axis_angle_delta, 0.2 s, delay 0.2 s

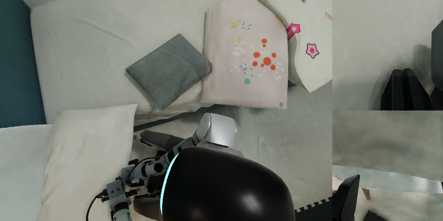R 259 73 469, 73 39 -56, 43 -90 -7, 78. L 273 85 560, 52 -67 -53, -84 -53 -14, 0. Camera 105 -31 1261, 8 -29 -95, -96 -27 0

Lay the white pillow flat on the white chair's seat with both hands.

right position: -1.5 0.0 0.0; rotation: -0.06 0.16 0.99 2.2; gripper: 7.8
left position: -2.0 1.0 -1.1; rotation: 0.66 0.63 0.41 3.6
